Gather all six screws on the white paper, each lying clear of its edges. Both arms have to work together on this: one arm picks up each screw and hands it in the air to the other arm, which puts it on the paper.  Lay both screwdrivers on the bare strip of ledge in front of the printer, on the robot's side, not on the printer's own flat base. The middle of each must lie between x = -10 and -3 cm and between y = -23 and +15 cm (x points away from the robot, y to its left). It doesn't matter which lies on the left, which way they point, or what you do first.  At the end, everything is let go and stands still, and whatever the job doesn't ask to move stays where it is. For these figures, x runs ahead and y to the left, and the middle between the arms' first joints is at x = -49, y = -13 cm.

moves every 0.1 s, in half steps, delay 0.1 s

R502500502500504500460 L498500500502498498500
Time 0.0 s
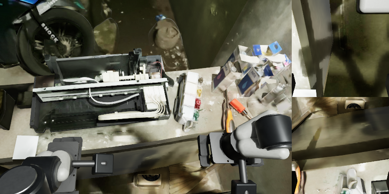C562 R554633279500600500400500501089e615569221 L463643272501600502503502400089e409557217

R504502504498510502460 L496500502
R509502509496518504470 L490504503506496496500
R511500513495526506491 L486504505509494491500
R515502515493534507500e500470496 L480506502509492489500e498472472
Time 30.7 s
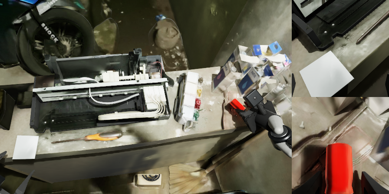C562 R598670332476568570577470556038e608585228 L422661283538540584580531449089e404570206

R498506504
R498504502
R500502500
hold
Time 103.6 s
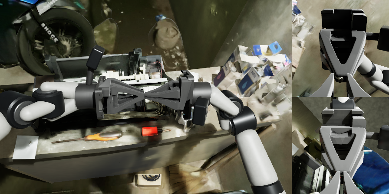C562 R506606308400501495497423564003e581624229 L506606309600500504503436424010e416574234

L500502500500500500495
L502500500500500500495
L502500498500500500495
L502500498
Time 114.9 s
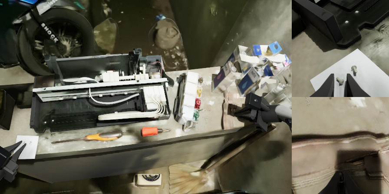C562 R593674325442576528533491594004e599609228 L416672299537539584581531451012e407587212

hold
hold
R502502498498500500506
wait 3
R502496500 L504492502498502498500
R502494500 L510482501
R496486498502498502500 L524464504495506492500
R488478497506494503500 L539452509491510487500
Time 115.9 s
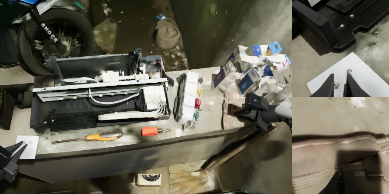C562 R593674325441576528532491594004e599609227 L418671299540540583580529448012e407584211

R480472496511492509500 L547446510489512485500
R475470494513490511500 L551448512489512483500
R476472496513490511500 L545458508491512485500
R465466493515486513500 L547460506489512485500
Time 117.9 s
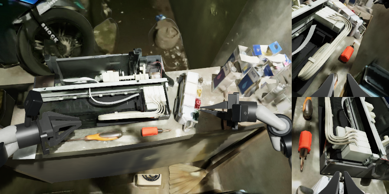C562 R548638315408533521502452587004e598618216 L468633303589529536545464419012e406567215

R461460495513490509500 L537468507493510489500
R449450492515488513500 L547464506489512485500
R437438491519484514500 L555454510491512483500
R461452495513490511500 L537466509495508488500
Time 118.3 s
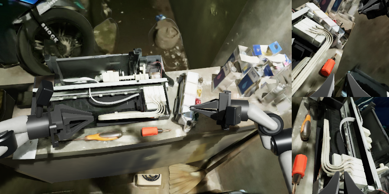C562 R538631313404525516499445583004e595620217 L476627304594522527535455418012e407567218

R461454495513490509500 L535470507493510489500
R449450492517488513500 L547464506489512485500
R435442491519484514500 L553456512491512483500
R459456495513490509500 L535470509495508488500
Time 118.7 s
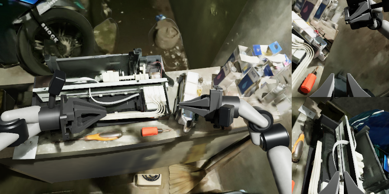C562 R528624311402515510498437578004e592622220 L485620305597515518523447419012e409569222

R463458495513490507500 L533472507493508491500
R451454492517488509500 L541466507489510489500
R443450493517486511500 L547456510491510487500
R461462495513490507500 L537466507495508488500
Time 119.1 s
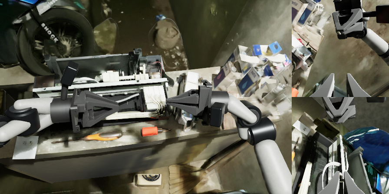C562 R519616309400508503497431572004e588623223 L493614306599508511514441421012e411571226

R472468498510494505500 L527476506495506492500
R474474498508494505500 L525480508496504494500
R472474496508494505500 L525476508496504494500
R480478498508496503500 L521478506496504494500
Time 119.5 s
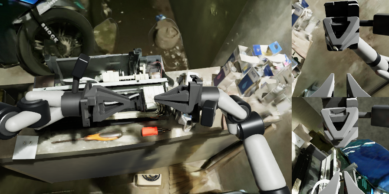C562 R512611308400503498497426568004e584624227 L499610306600503506507437422012e413572229

R484480499506498502500 L514484505
R488482499504498502500 L510488505498500496500
R490484499 L510490503
R490482501 L508490503
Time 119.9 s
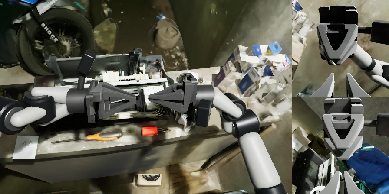C562 R509609308400502497496425566004e582624228 L502608307600501504504436423012e414573231

R490482499504498502500 L506490505
R492482501 L508490505
R492484501 L508488505500500498500
R492486499504500502500 L506490505
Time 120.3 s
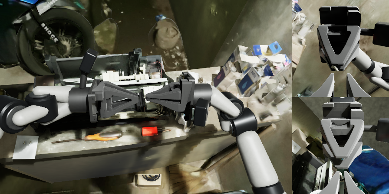C562 R507608308400502496496424565004e582624229 L503607307600500504504436423012e414573231

R494486498 L506492503
R498488500 L504494502
R500490500 L500494502
R500492500 L500494504
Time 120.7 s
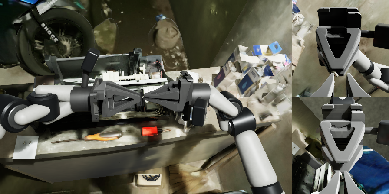C562 R506607308400501496496424564004e581624229 L504606307600500504503436423012e415573232

R500492500 L500496504
R500492500 L500494502
R500492500 L502494502
R500492502 L500496504
R500492500 L500496504
R502494500 L500496504
R502494500 L500496504
R502496502 L500494502
R502496502 L500494502
R502496502 L500496504
R502496502 L500496504
R502496502 L500494502
R502496502 L500494502
L500496504
L500496504
L500494502
L500494502
L500496504
L500496504
L500494502
L500494502
L500496504
L500496504
L504496502
L508498501
L508500501
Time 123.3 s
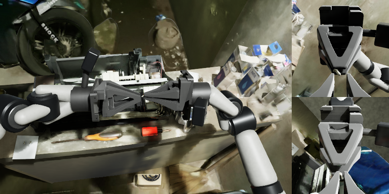C562 R506606308400501495496423564004e581624229 L504606307600500504503436423012e415573232

L508498501
L508496501
L510496501
L510496501
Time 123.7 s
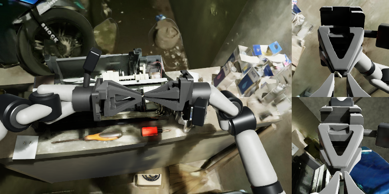C562 R506606308400501495496423564004e581624229 L505606308600500504503436423012e415573232

L508496499
L506496500
L504496500
L502496502
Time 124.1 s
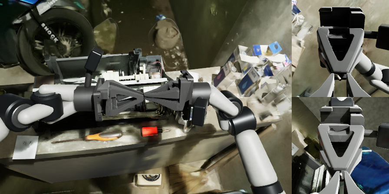C562 R506606308400501495496423564004e581624229 L506606307600500504503436423012e415574232

L504496502
L504498502
L502498500
L502498502
L502496502
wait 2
L504498502
L506498502
L506498500
L504498500
L504496500500500500495
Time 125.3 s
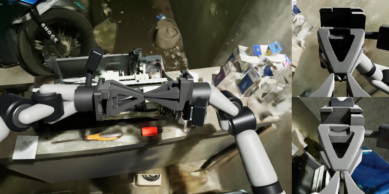C562 R506606308400501495496423564004e581624229 L506606308600500505504436423012e415574233

L504496500500500500495
L504496500500502500495
L504496498500502498495
L504496498500502498495
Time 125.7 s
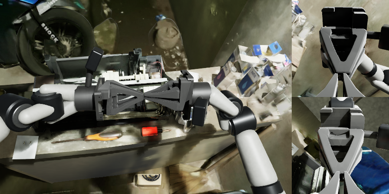C562 R506606308400501495496423564004e581624229 L506607308600501505504436423005e415574233

L504496498500502498495
L506496498500502498506
L506496498
L504496498
L504496498
L504496498
L504496498
L506496498
L504496498
L504496498
L504498498
L504498498
L504498498
L504496498
L504496498
L504498498
L504498498
L504498498
L504498498
L504496498
L504498498
R500500500500500500515 L504498498
R500500500500500500515 L504498498
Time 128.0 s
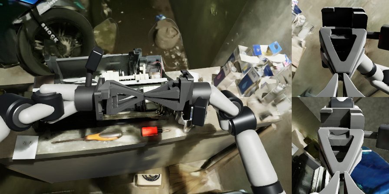C562 R506606308400501496497423564006e581624229 L506606308600500505504436423005e415574233

R500500500500498500509
R498502498
R498502498
R498502498
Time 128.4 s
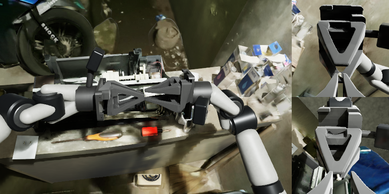C562 R506606308400501496497423564017e581624229 L507606308600500504503436423005e415574233

R506508502498500498500 L488502499500498502500
R514514503496502498500 L478504498
R531528509490506495500 L456516498505492510500
R545538516485510491500 L434532499509486515500
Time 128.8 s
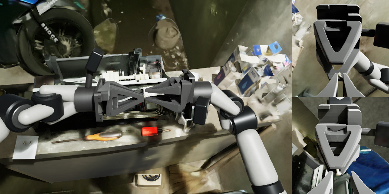C562 R507606308400501496497423564017e582624229 L505606307600500504503436423005e415573231

R554546520481512488500 L424544500512482519500
R551546516477512486500 L426556498510482521500
R545536512481512488500 L440548497510484519500
R543534511481512490500 L440544497512482519500
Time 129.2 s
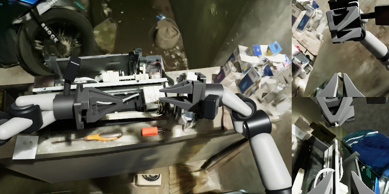C562 R517614312401510504496433574017e587622226 L493612307598510515518444419005e410569225

R543534513479512490500 L437548495514480521500
R541530513483512489500 L440548497510482521500
R543530513483512489500 L438548497510482521500
R545532514479514488500 L436546497514482521500
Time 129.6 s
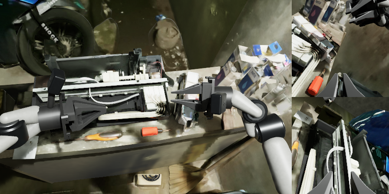C562 R525620315402519510498443582017e592620223 L483620306594520527533454417005e408567219

R541530513481514490500 L439546493510484519500
R541528511483512489500 L437548493510482521500
R543532513481514488500 L435546495514482523500
R543530513483512489500 L439544495512484519500
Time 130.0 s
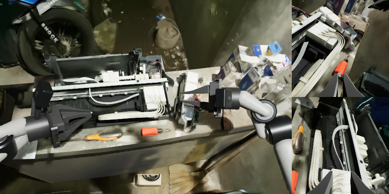C562 R533627318406529516501455589017e596617221 L473628305587529540548468418004e406565215

R541530511483512489500 L437546493512482519500
R545536514479514488500 L431548494514480521500
R545532514481514490500 L437546491510482519500
R545532514481514490500 L435548493510482521500
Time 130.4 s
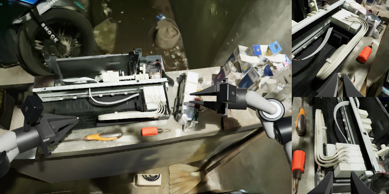C562 R541633320410539519506467594017e599614221 L463635304578534552560482422004e405565212

R550532518481514486500 L429548496512482523500
R546528518483512487500 L433546491510484519500
R542530517483512487500 L433548489510482519500
R543538516481514486500 L429548492512480523500
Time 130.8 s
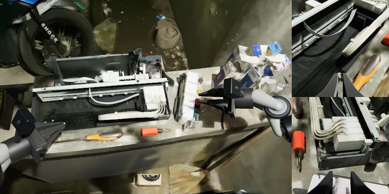C562 R550639324416549523514480597017e601611222 L451644304566538565570498429004e405567210

R539538513483512487500 L435546491510482519500
R537536513483510487500 L435546489512484519500
R539544513481512486500 L431546490514482523500
R535538511483510489500 L439544491510484519500
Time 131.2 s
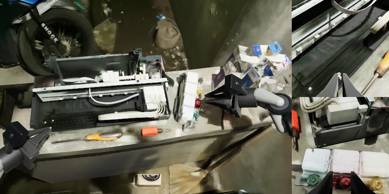C562 R557647327422558523521489597017e601609224 L441651303554540574577513438004e405570210

R525544508487508493500 L445542488507486515500
R521554508489506493500 L439546485509488515500
R514556505489506493500 L439546485509488515500
R508550503494504497500 L449542484505490512500
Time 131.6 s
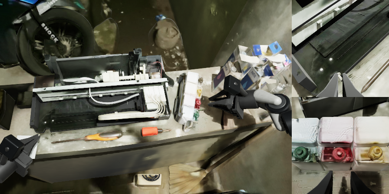C562 R563657328427565522526497596017e600609227 L430660300542540581580525446004e405575210

R502540504 L463536485502494506500
R500538502 L465530487502496506500
R498532500498500498500 L469526487502496506500
R500518502 L477518492
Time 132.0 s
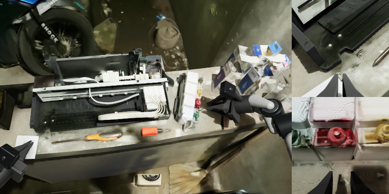C562 R565666328428566521528500596017e597611229 L424667298538539584581529450004e406580210

R500512504 L479514494
R500516504 L479512494
R500518500 L481514492
R498514500 L485514491
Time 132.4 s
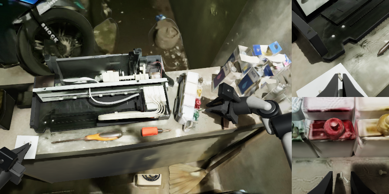C562 R565669329428566521528500596017e595611230 L422669297536539585582529451004e406582210

R500512502 L487512493
R500512502 L485512493
R498508500 L485510493
R498508500 L490510495
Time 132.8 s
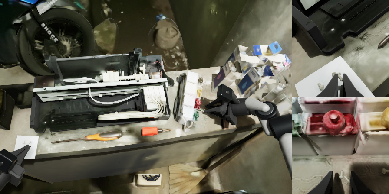C562 R565671329428566521528500596017e595612230 L421671296536539585582529451004e406584210

R500510500 L492508497
R500508500 L492506497
R500504502 L490504497
L488502497
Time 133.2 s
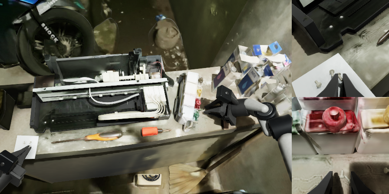C562 R565672329428566521528500596017e594612231 L421672296537539585582529451004e407585210

L490500497
L490502497
L490502497
L490502497
L490502497
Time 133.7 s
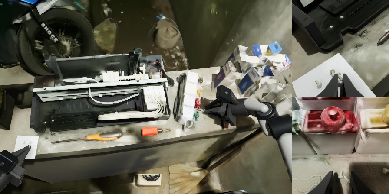C562 R565672329428567521528500596017e594612231 L421672296537539585582529451004e407585210

L490502497
L492500497
L496500496
hold
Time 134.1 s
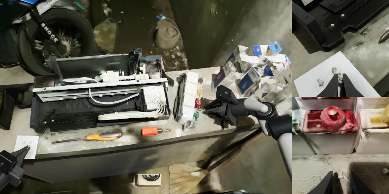C562 R565672329428567521528500596017e594612231 L420672296536539584582530451004e407585210

R500500500502496500500
R500500500504494498500
R500500500505488494500
R500498500507482491500
R502496502507478489500
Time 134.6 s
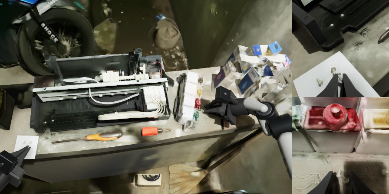C562 R565672329430568520522495597017e593612232 L420672296537539584582530451004e407585210

R502496504509474489500
R500496504509476491500
R500496504507480491500
R500496502505486494500
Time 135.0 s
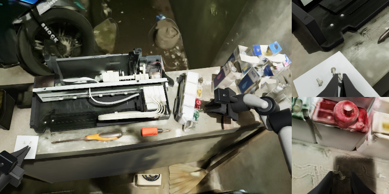C562 R566672330432572513505487599017e591609237 L420672296537539584582530451004e407585210

R500496502504490496500
hold
hold
hold
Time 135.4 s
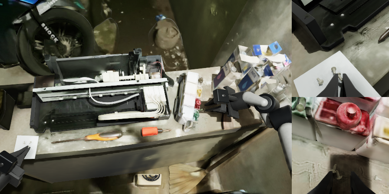C562 R566672331434574511499484599017e590608239 L420672296537539584582530451004e407585210

hold
hold
hold
hold
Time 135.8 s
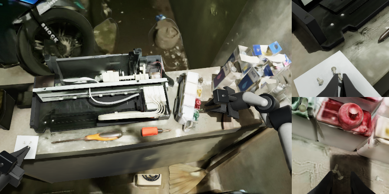C562 R566672330434574511499485599017e590608239 L420672296536539584582530451004e407585210

R498504500 L500500500500500500514
R496508500 L500500500500500500507
R494508500
R496504502
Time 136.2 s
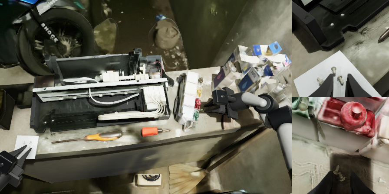C562 R565673330434574510498485599017e590608240 L420672296536539584582530451013e407585210

R498502502
R500504502
hold
R500502502
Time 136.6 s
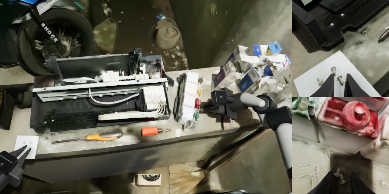C562 R565674330434574510498485599017e589608240 L420672296536539584582530451012e407585210

R500502502
R500504502
R500506502
R502504502
